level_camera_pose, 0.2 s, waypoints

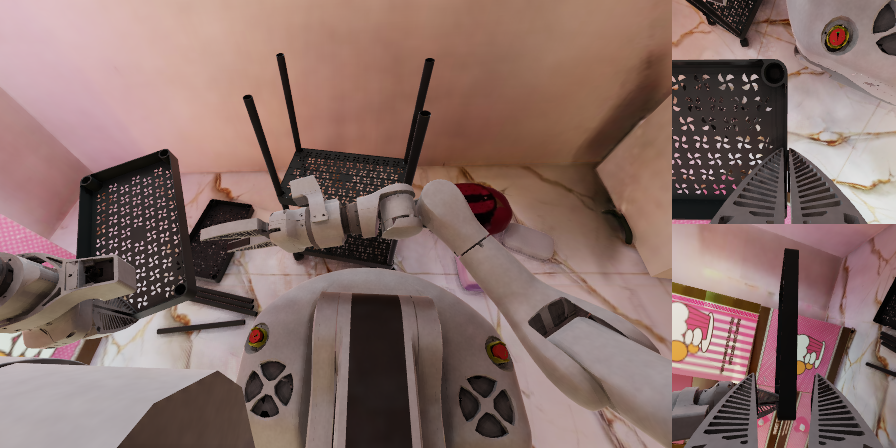R -245 434 266, -99 15 -6, 13 96 24, 74. L -398 469 133, -14 98 13, 34 17 -92, 3. Base. Head 5 56. Camera 950, -5 83 56, 100 6 0
R439609316401515494513596524074 L400617283486598513534517408003 B500500500 E500500

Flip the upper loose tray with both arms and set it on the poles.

R431608316401510489507597521075 L401614280487598513537517409000 E500499
